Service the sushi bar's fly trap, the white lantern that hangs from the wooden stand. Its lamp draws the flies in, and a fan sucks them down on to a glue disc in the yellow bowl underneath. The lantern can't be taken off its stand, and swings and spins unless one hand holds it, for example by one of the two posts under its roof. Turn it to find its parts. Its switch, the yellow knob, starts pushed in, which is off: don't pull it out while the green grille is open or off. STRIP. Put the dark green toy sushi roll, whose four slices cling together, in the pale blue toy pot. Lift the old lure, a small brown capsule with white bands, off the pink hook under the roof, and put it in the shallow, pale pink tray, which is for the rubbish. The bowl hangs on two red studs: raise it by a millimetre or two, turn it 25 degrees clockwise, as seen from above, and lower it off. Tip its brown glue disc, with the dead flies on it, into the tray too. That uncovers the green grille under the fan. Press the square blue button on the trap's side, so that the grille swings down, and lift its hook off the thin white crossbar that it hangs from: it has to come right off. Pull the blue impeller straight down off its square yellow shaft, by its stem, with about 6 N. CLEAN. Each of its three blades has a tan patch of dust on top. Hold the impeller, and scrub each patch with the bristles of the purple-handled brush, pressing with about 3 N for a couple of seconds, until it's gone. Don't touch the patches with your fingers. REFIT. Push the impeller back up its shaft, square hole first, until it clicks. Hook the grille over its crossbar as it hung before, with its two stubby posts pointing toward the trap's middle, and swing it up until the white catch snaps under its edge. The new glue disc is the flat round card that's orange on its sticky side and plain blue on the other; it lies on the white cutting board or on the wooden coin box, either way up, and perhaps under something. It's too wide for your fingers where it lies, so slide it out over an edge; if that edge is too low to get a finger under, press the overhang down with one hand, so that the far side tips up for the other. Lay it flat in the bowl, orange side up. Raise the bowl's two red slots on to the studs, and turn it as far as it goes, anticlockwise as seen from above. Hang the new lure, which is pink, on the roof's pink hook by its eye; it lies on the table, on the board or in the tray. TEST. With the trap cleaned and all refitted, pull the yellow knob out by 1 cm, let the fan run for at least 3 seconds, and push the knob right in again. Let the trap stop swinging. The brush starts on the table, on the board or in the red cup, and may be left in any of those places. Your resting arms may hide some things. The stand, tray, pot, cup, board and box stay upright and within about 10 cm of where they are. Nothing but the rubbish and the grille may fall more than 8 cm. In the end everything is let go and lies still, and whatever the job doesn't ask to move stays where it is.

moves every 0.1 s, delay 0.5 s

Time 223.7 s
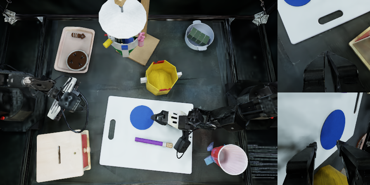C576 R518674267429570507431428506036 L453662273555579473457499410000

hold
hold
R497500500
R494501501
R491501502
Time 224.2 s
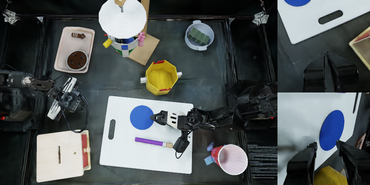C576 R517674267428569507432427507035 L453662273555579473457499410000

R489502503
R484501502
R480501502
R479502503
R479501503
R479501503
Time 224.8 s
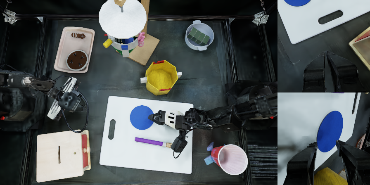C576 R515674267428569507432427507035 L453662273555579473457499410000

R478501503
R478501504
R478501504
R478501504
R478501503
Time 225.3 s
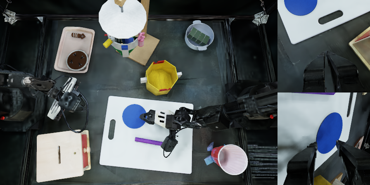C576 R506674268428569507432427506034 L453662273555579473457499410000

R479501503
R478500503
R479501503 L512508496
R480501504 L524513494
R486501503 L524513492
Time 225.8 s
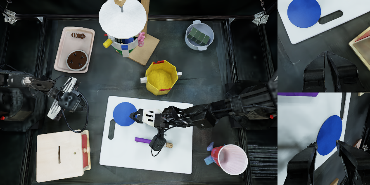C576 R496674269428569507432427506034 L453662273555579473457499410000

R493500502 L522511492
R498501501 L520510493
L518509492
L515507493
L512505493
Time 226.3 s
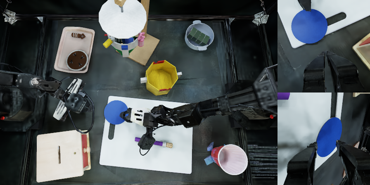C576 R486674270428569507432427506034 L457665273555579473457499410000

L509503495
R503498501501500502500 L505501495
R505496500501499504500 L502500496
R507495500502499505500 L501499496
R508493498503498505500 L501498497
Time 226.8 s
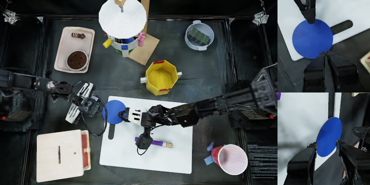C576 R485674270428569507432427507034 L465670271555579474458499409000

R508491497502498505500 L500499497
R506492496501499504500 L500498497
R504493495 L500499497
R502493495 L500498498
R502493494 L501498499
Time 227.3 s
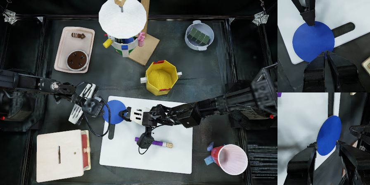C576 R486674271425566508434425506034 L467671271555579474459499409000

R502493494 L501499499
R502493494 L501498499
R502495495
R501498497
R501498499
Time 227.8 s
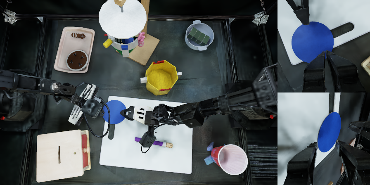C576 R487674272423564509437423505034 L467671270555579474458499409000

R500499499
hold
hold
hold
L501505505501500499500
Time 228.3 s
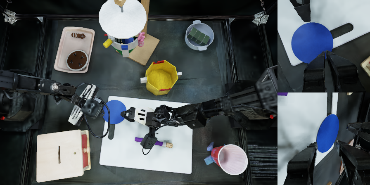C576 R488672270423563508437422505034 L467671270555579473457499410000

L503510509
L501511509
L500512510
L501511509
L501511508
L501510507
L500510504
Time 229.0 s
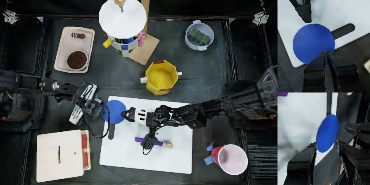C576 R488672270422563508438422505034 L468671270556578473456501410000

L499509502
L498509503
L497509503
L496508502
L496506502
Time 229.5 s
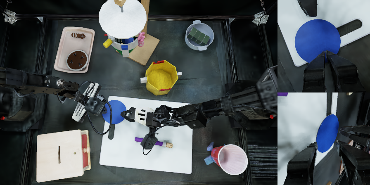C576 R488672270422563508438422505034 L468675273556578474456501410000

L495506502
L495505502
L495505502
L495505502
L495504502
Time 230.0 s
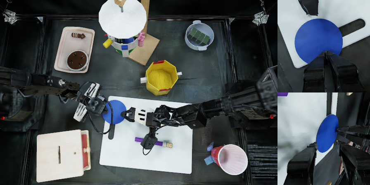C576 R488672270422563508438422505034 L469677273557578474457502410000

L496504502
L496504502
L496503501
L497502501
L497502501
L497502501
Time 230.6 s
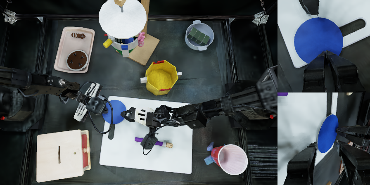C576 R488672270422563508438422505034 L469677273557578474457501410000

L497502501
L497502501
R502501506 L497502501
R504502513500499499500 L497502501
R500504513 L497502501
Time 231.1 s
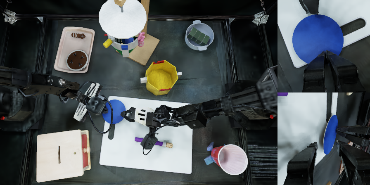C576 R488672270422563508438422505034 L469677273557578473457501410000

R495507513 L497502501
R489507509 L497502501
R486508507 L497502501
R491507506 L497502501
R496505506 L497502501
R497497506 L497502501
